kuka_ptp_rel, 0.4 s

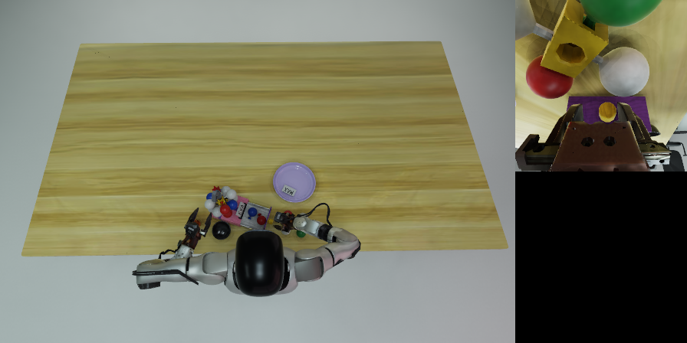R joints -29 -57 78 -7 37 12 11, 196 -68 41, 22 61 -76, -94 33 -1, 39. L joints 20 94 -62 -17 -37 -69 31, 192 210 225, 94 -32 -11, 32 95 2, 43. Camera -25 -7 1230, 36 2 -93, 1 -100 -2

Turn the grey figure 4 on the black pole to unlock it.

R: PTP_REL {A1 3.97, A2 -9.68, A3 -2.64, A4 -2.44, A5 1.37, A6 -11.58, A7 3.89}
R: GRIP(39.6)
L: PTP_REL {A1 -8.44, A2 15.86, A3 4.50, A4 -25.88, A5 -21.01, A6 23.88, A7 -2.55}
L: GRIP(42.8)
